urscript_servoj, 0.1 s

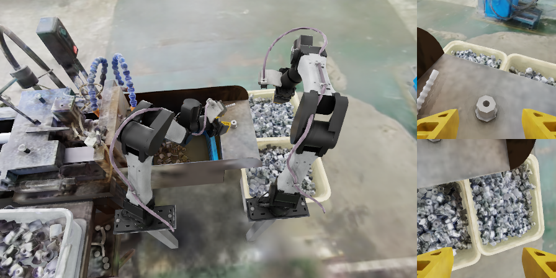R joints -14 103 90 -62 -16 -93, 391 -278 188, 30 21 -93, 95 -18 26, 50. L joints -30 116 45 44 35 14, 351 -85 88, 34 -86 -37, -92 -38 3, 49. Camera -197 9 922, 49 -2 -87, -8 -100 -2
servoj([-0.2439, 1.8025, 1.5684, -1.0892, -0.2710, -1.6161]) # right
rq_move(118) # right
servoj([-0.5300, 2.0227, 0.7927, 0.7635, 0.6115, 0.2411]) # left
rq_move(123) # left

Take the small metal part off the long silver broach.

servoj([-0.5188, 1.9690, 0.7780, 0.7579, 0.6275, 0.2567]) # left
rq_move(119) # left
